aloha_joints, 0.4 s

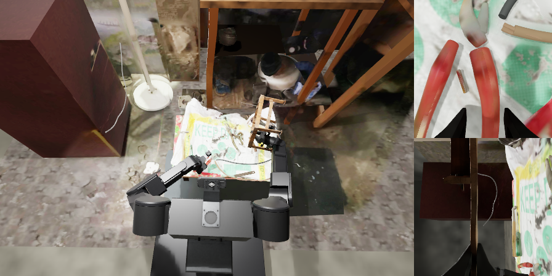R joints -28 22 4 -56 -111 5 68, 554 -241 163, 51 86 -1, -2 0 -100, 3. L joints 24 -24 -54 91 33 -2 -61, 391 48 20, 28 -35 -90, -77 -63 0, 33. Camera -136 12 1262, 51 1 -86, 3 -100 0
[0.423, -0.419, -0.949, 1.592, 0.582, -0.030, -1.065, 0.33, -0.484, 0.387, 0.076, -0.973, -1.944, 0.086, 1.189, 0.03]

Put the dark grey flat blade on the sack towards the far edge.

[0.459, -0.393, -0.947, 1.719, 0.609, -0.026, -1.175, 0.34, -0.484, 0.387, 0.076, -0.973, -1.944, 0.086, 1.189, 0.00]
